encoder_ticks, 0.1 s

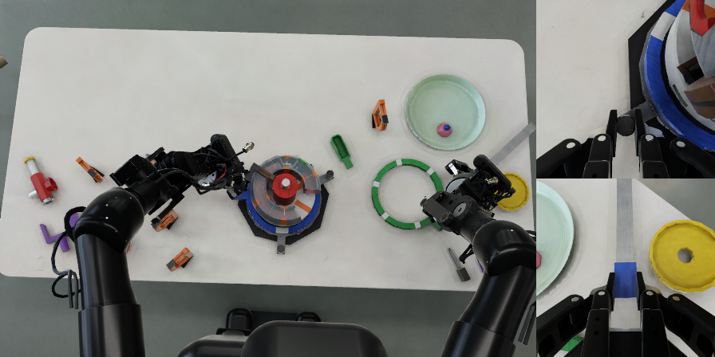R joints 79 -21 -55 64 7 -22 -24, 451 -430 41, 43 -45 -78, -73 -69 0, 24. L joints -81 9 46 -53 73 -5 -19, 441 108 43, 25 -43 -87, -86 -51 0, 18. Camera 140 29 1358, 21 1 -98, 5 -100 0
2950,1807,1420,2772,2125,1794,1779,24,1132,2154,2566,1442,2875,1986,1829,18

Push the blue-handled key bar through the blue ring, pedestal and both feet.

2950,1807,1420,2772,2125,1794,1779,0,1132,2154,2567,1447,2879,1987,1823,33
